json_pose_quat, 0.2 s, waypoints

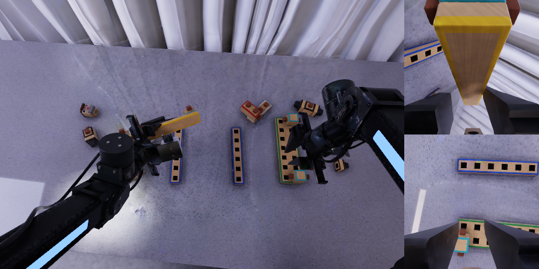R 350 -214 148, -3 30 -95, 100 5 -1, 31. L 416 125 155, 81 -31 -50, 57 21 80, 31. Camera 150 -6 709, 42 3 -91, 2 -100 -2
{"right": {"position": [0.350, -0.214, 0.148], "rotation": [0.114, -0.683, -0.715, -0.101], "gripper": 0.031}, "left": {"position": [0.416, 0.125, 0.155], "rotation": [0.463, 0.596, 0.627, 0.195], "gripper": 0.031}}

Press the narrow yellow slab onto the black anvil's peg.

{"right": {"position": [0.359, -0.184, 0.158], "rotation": [0.116, -0.689, -0.710, -0.092], "gripper": 0.030}, "left": {"position": [0.416, 0.105, 0.160], "rotation": [0.480, 0.618, 0.577, 0.234], "gripper": 0.017}}
